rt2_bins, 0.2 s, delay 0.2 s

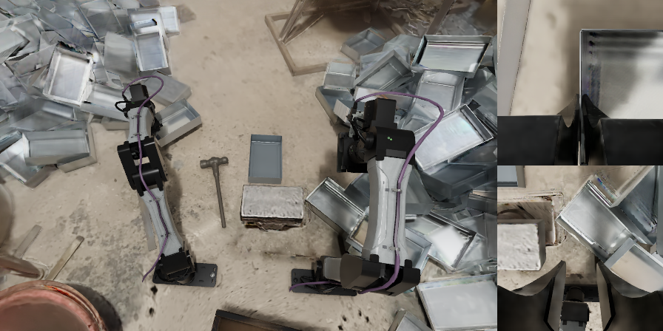R 257 -241 282, 48 0 -87, 0 -100 -1, 34. L 508 437 66, 39 35 -85, 68 -73 1, 2. Camera -142 5 919, 52 3 -85, 6 -100 0

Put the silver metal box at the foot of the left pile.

0 128 128 128 128 128 128 154 128 128 125 128 128 128 255
